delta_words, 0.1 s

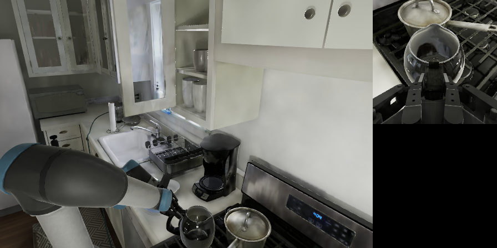R -31 698 790, 70 70 -10, -14 0 -99, 26. Camera 882, 0 35 94, 100 0 0

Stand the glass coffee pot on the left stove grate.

R right 1 down 6 tipaway 0 close 26
